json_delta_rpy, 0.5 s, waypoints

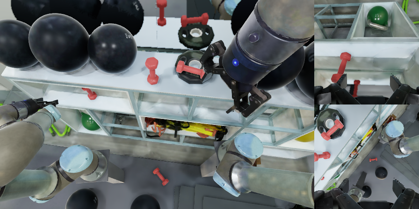R 28 -124 1268, 8 10 -99, -88 -46 -11, 87. L 331 578 788, 65 -23 -73, 27 96 -7, 88. Camera -172 19 1629, 46 -1 -89, -7 -100 -2

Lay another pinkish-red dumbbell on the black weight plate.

{"right": {"position": {"x": 0.1, "y": 0.2, "z": -0.1}, "rotation": {"roll": 0.1, "pitch": 0.0, "yaw": 0.1}, "grip": 1.00}, "left": {"position": {"x": 64.3, "y": -90.5, "z": -67.1}, "rotation": {"roll": 0.2, "pitch": -9.5, "yaw": -10.8}}}
